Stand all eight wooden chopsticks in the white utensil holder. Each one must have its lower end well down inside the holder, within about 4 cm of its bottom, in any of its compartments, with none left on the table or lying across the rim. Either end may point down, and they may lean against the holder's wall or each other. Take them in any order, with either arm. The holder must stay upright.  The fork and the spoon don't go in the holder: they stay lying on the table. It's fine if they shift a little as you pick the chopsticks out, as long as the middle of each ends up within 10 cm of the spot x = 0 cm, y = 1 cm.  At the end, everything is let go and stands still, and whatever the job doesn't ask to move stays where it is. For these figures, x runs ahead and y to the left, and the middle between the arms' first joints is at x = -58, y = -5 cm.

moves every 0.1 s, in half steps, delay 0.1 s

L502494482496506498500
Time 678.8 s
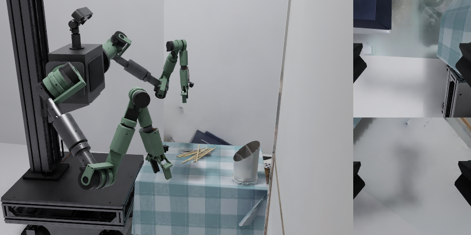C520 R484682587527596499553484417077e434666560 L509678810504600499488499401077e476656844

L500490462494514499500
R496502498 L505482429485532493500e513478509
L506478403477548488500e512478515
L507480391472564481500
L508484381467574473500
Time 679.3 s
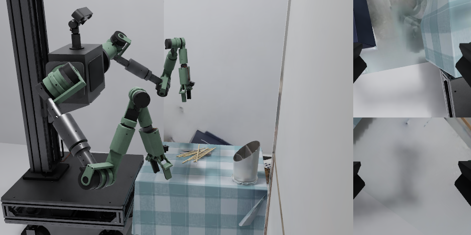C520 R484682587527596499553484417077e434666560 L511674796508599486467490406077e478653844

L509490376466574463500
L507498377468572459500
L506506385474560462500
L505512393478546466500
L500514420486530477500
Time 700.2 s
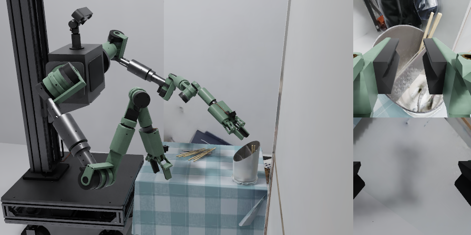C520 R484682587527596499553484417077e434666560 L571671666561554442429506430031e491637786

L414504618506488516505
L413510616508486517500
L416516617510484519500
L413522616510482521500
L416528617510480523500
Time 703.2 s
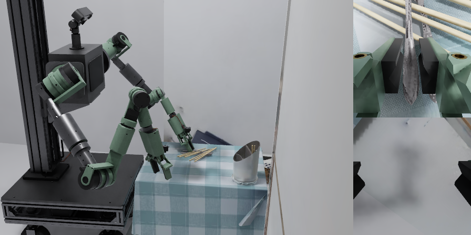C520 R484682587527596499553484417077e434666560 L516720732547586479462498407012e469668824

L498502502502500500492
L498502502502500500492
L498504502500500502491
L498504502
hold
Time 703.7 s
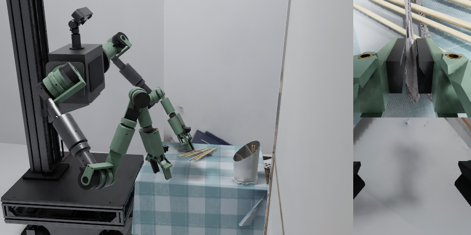C520 R484682587527596499553484417077e434666560 L516720732547586479462498407010e469668824

hold
hold
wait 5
L507496509
L514488515502498500491
L527492529502486500491
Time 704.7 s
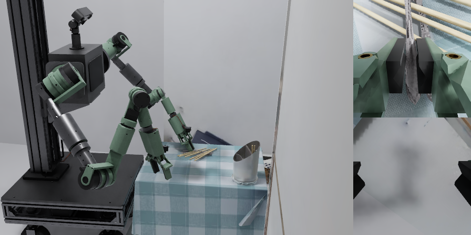C520 R484682587527596499553484417077e434666560 L516720734547586480462499407010e469668824

L538496536500476500492
L543500542500464500492
L543500542500456500492
L542500538500452500491
L544498538500448500491
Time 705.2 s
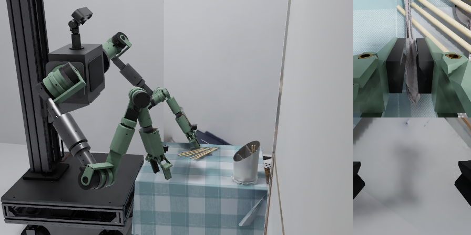C520 R484682587527596499553484417077e434666560 L525720744549587493487500401010e470668822

L545476531500452500491
L547454523500454500491
L555460490500458500491
L562476459500462500491
L545486429500478498491
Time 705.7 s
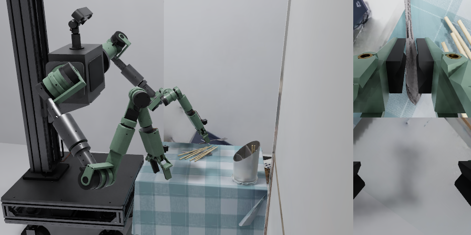C520 R484682587527596499553484417077e434666560 L540714750546587518535501406010e475664804

L527492413
L514496406
L508496407
L502498405
L498498406
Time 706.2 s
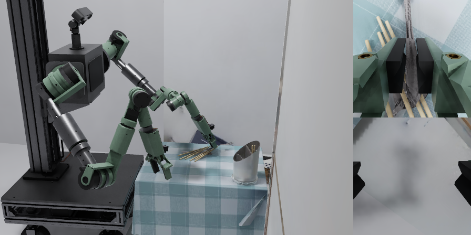C520 R484682587527596499553484417077e434666560 L545713728546587521541500409010e478655781

L498518426496502504491e504456439
L499540448495502511491e506464459
L502538476497500508491
L501528492497498506491
L500514496498500504514
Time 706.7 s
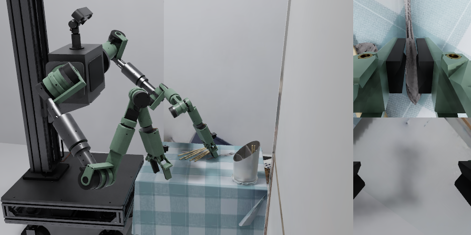C520 R484682587527596499553484417077e434666560 L545720714541589518541500409010e477647768

L500502498500500500514
L500500498500500500513
L500500500500500500505e506494503
Le506494503
hold
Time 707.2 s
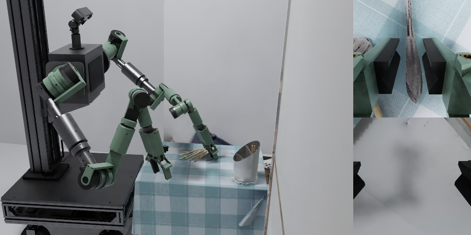C520 R484682587527596499553484417077e434666560 L545721714540590518541500409022e477646768

hold
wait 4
L498476498500502500500
L494450499502504502500
L486436497519538510539
L479432492536570516539
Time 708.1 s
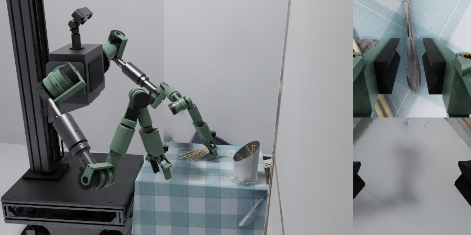C520 R484682587527596499553484417077e434666560 L544715713539590518534504406027e479644768

L473440491540582520528e531438491
L469450489543586524509e529438491
L469458491543586524500
L467464487541586524500
L463470488541588526500
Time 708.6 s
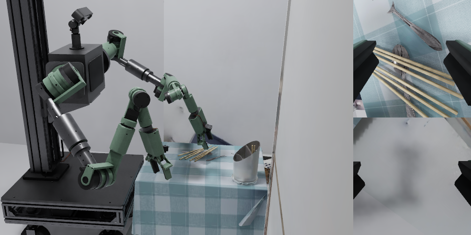C520 R484682587527596499553484417077e434666560 L536702711536590523455539419060e485631765

L463474488541586528500
L458478486541586528500
L456480484539586528500e502454476
L452484485539586530500e500454476
L450484485539588530500
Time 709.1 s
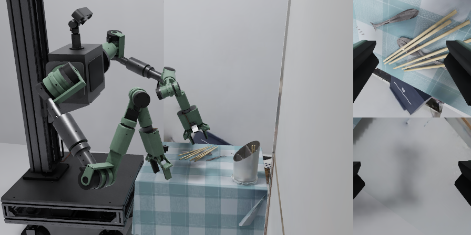C520 R484682587527596499553484417077e434666560 L525696708534590529407535498060e485621759

L440490480535584531500
L435494479533580531500
L446500481525558524500
L458502486516536514500
L477516494509516507500e493492487
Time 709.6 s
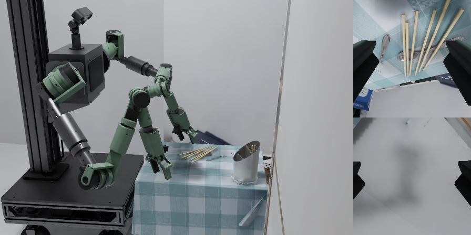C520 R484682587527596499553484417077e434666560 L510695702531589532424503565060e482616752

L494530499e495498494
L502528500
L500524500
L500512500
hold
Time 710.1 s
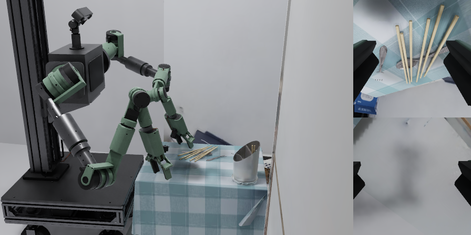C520 R484682587527596499553484417077e434666560 L508700702531589533428500569060e480616750

hold
hold
L514518515502500498460
L529534529504500496460
L534562535504500496467
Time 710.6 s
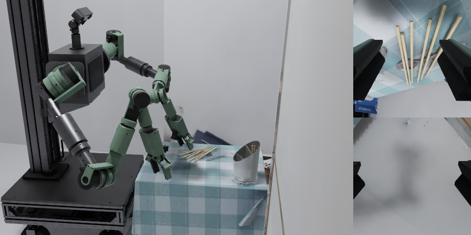C520 R484682587527596499553484417077e434666560 L510702703532588534428500569040e480618751

L532582535504500496486
L518574522
L507558509
L500538504
L498526502
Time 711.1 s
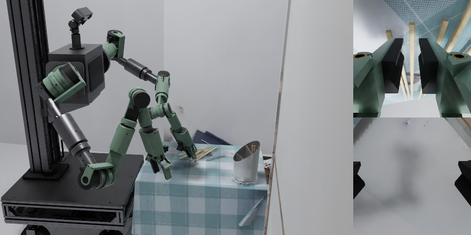C520 R484682587527596499553484417077e434666560 L516719709534587536427501568014e479626753

L500514500500500500486e497494492
L500506500500500500486e499488494
L502500498500500500493
hold
hold
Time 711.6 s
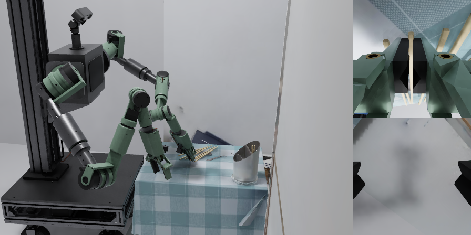C520 R484682587527596499553484417077e434666560 L515721709535587536428500569003e478626752

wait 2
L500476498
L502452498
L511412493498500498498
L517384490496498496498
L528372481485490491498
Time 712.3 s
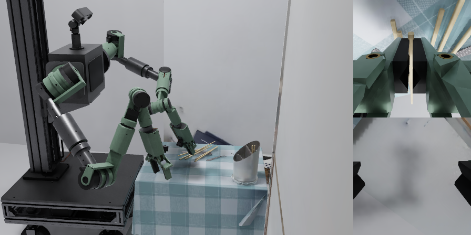C520 R484682587527596499553484417077e434666560 L516709708535587535428501569003e482619754

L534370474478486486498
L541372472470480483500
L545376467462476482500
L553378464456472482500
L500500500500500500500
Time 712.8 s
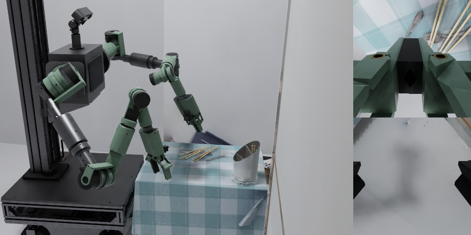C520 R484682587527596499553484417077e434666560 L526676701541589518418528550000e491603761

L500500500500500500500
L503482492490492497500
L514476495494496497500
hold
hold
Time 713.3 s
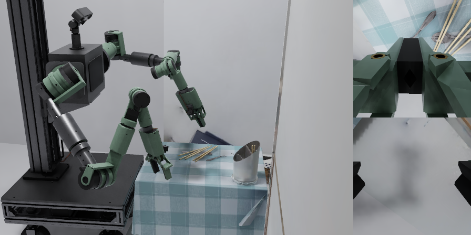C520 R484682587527596499553484417077e434666560 L528672700543589516417532546000e492600763

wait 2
L484518502509506505540
L468536503517510512540
L452570503528516521540
L442598504537522530534
L450588503527516523521
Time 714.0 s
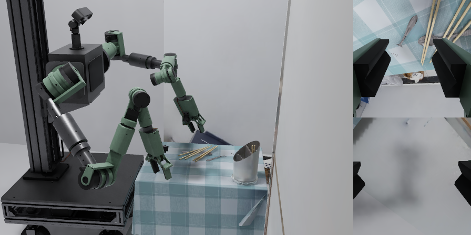C520 R484682587527596499553484417077e434666560 L521683700534590526420513558044e487604756

L464566500513508513512
L484550500507504505500
L496540500
L498530500e498504498
L498524500e500500498
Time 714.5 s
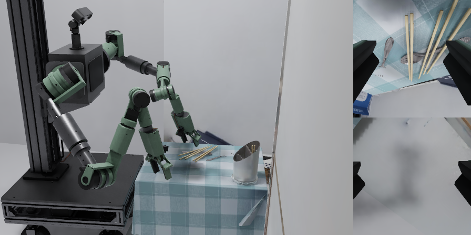C520 R484682587527596499553484417077e434666560 L514698701528590534423500564060e479612748

L500512500
hold
hold
hold
L507520509500500498463
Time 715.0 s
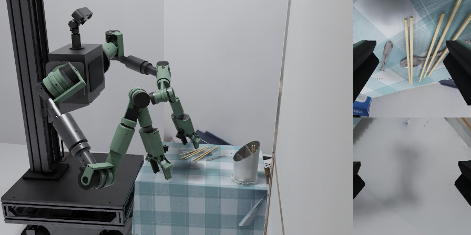C520 R484682587527596499553484417077e434666560 L515700701528590534423500564060e479613747

L514542517500500498463
L514566519502500498473
L512580517502500498493
L507568511502500500506
L500550504
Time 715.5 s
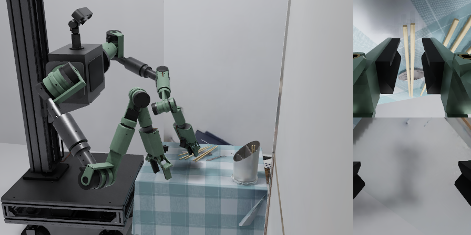C520 R484682587527596499553484417077e434666560 L518714705529589535423501564021e478620749

L498534500
L498524500
L500512500500500500479
L500504500500500500479
L500502500500500500488e504490500
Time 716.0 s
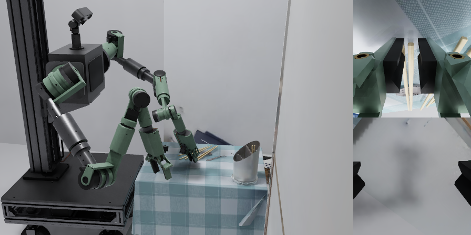C520 R484682587527596499553484417077e434666560 L518721705529589535423501563008e475624747

Le504490500
hold
hold
hold
hold
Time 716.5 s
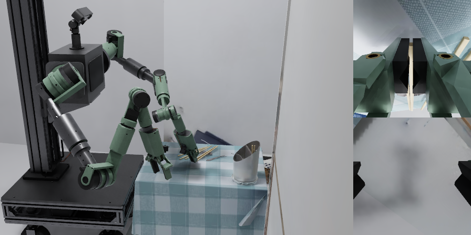C520 R484682587527596499553484417077e434666560 L518721705530589535423501564003e475622747

L500476500
L502452498
L511412493498498498498
L517384490494496497498
L526372483487492491498
L534370478481486488498
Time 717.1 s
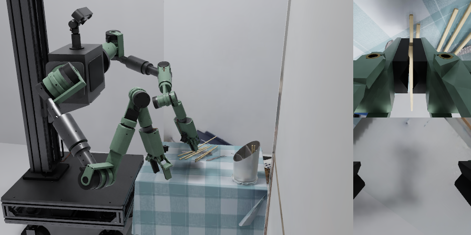C520 R484682587527596499553484417077e434666560 L520702703530590532422504562003e481611750

L540372474472482483498
L543374471466478479498
L551378467458474480498
L555380464452470481498
L560384460444466480498
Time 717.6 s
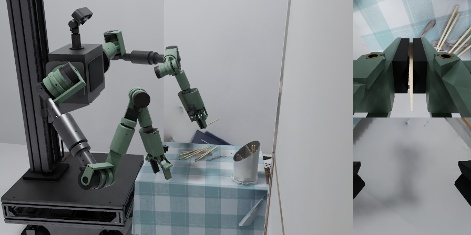C520 R484682587527596499553484417077e434666560 L530670695540591511414533538003e491593762

L564388455440464480498
L569394453432462485498
L575398450426462488498
L583408447421462492498
L585418443417464496498e520562556
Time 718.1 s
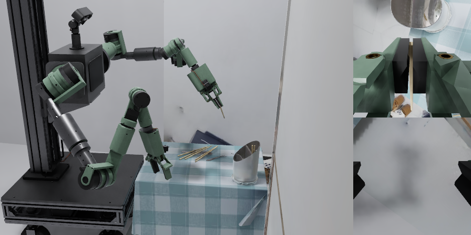C520 R484682587527596499553484417077e434666560 L548640682556579473417551477003e499590779

L592432438416468503498e512584543
L596446434414472507498
L595470432430480507498
L595490430448488507498
L568504441472494505498
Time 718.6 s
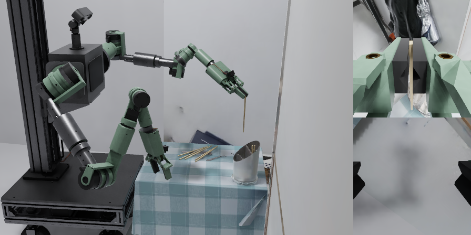C520 R484682587527596499553484417077e434666560 L574625665565549442428513431003e501606786

L544512457492500501498
L520508476
L503500492
hold
hold
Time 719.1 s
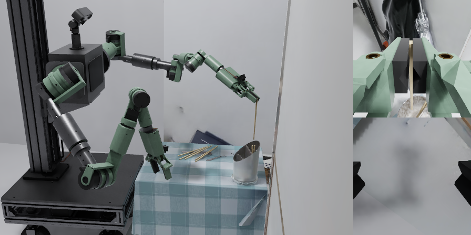C520 R484682587527596499553484417077e434666560 L582627658565545438429505430003e498609779

hold
L498518502
L497536506
L496572504
L498598502
L498612500
L498610500
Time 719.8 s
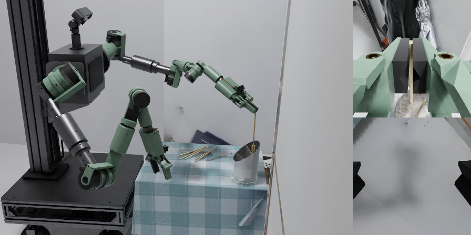C520 R484682587527596499553484417077e434666560 L582642658565545438429506430003e497618781

L500606500
L498602500
L498582500
L498562500
L498544500
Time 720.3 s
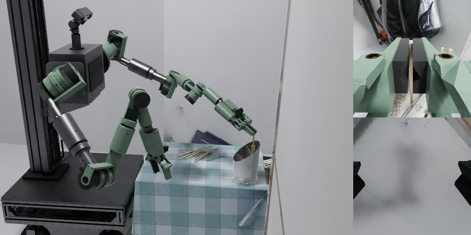C520 R484682587527596499553484417077e434666560 L582666659565545438429506430003e492632780

L498530500
L500516500500500500514
L500506498500500500512
L500500498500500500511
hold
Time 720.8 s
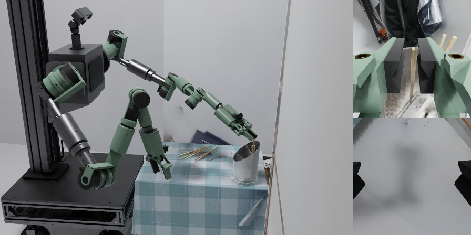C520 R484682587527596499553484417077e434666560 L582671659565545438429506430012e490635779

hold
hold
hold
hold
L480496518
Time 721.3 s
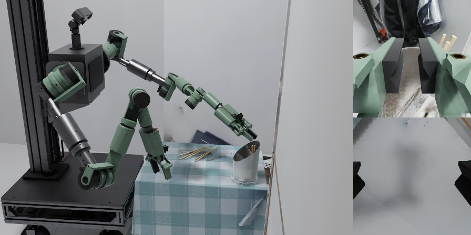C520 R484682587527596499553484417077e434666560 L582671658565545438429506430014e490635781

L462488536
L430488564512502497540
L406490584524504496540
L392494588541512492536
L388500586557516488517
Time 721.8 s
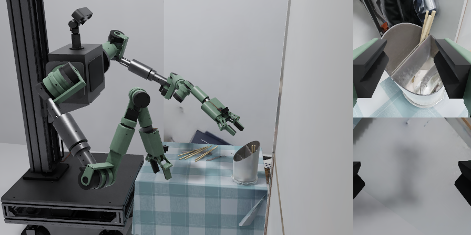C520 R484682587527596499553484417077e434666560 L564669671564551442427516434049e493636794

L386504580565522487506
L383506576569528487500
L383512576575534490500
L381516573580538494500e511434447
L380522569582544500500e501440432
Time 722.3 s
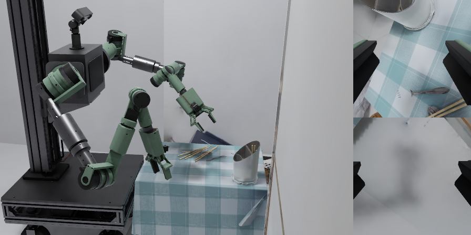C520 R484682587527596499553484417077e434666560 L536672691559572464419552472059e499621796

L376530565583550505500
L386538562584554511500
L391546557584556515500
L410556547574552520500
L425566538569550525500
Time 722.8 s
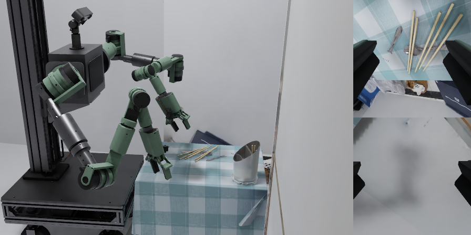C520 R484682587527596499553484417077e434666560 L502683709544589507425532558059e496608774

L454558523548536521500
L477548508529522513500
L494540503513508507500
L496538500
L498530502
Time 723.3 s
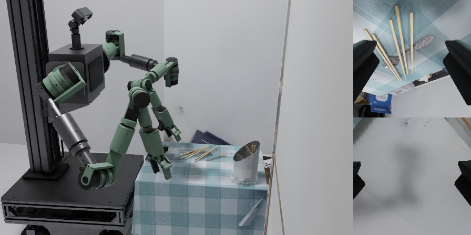C520 R484682587527596499553484417077e434666560 L494696714537589527440500580059e490610762

L498524502
L500512500
hold
hold
hold
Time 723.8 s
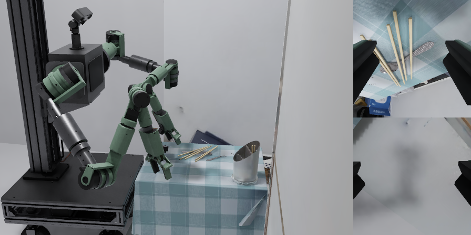C520 R484682587527596499553484417077e434666560 L494700714536589527440500580059e489613762

L513520509502500498460
L528538519504500496460
L530564521505500493470
L528582519505500493490
L513572513504500498506
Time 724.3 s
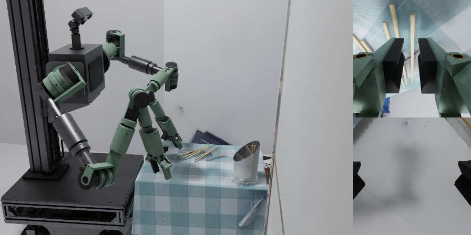C520 R484682587527596499553484417077e434666560 L500710717540587530439501579014e489618763

L505554506
L500536502
L500526502
L500514500500500500482
L500502500500500500482
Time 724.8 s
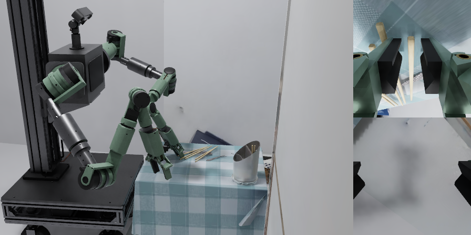C520 R484682587527596499553484417077e434666560 L501721718541586531440500580014e487624763

L498498500498500500490
hold
hold
hold
hold
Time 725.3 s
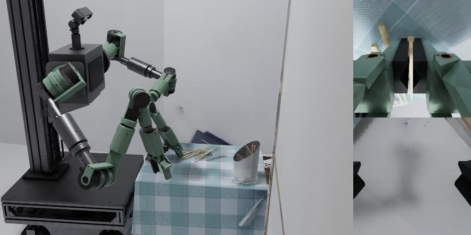C520 R484682587527596499553484417077e434666560 L501721718541586530440501580003e487623763

L500476498
L502454498500498502498
L513414491498496500498
L521386488496496496498
L532374477487490493498
L539376472479484490498
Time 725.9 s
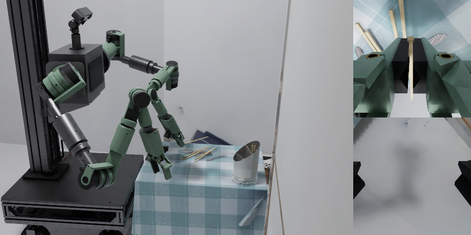C520 R484682587527596499553484417077e434666560 L503702716540587529437503578003e490614764

L547378467471480487498
L552382462464476486498
L560386458458470486498
L564388455452466485498e518470536
L569394451446464487498e518482540
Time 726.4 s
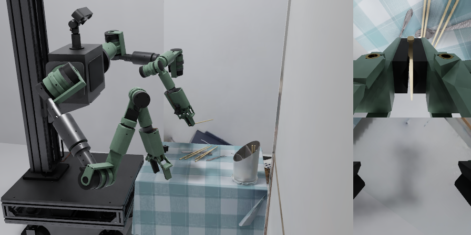C520 R484682587527596499553484417077e434666560 L516671706546588511423533555003e496599772

L573400448443462490498
L579406444439460492498
L582412441437460494498
L588420441434458499498
L590424436430458501498
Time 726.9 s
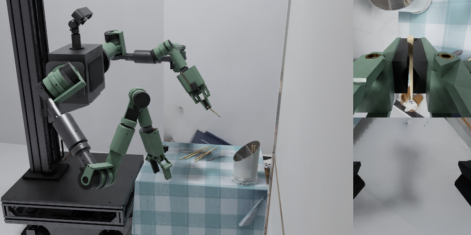C520 R484682587527596499553484417077e434666560 L536645691554582480416555498003e500597781

L594436434428462505498
L595444430429466509498
L601456431433468513498
L603464427435472515498e488552479
L599482423449480513498e482538458
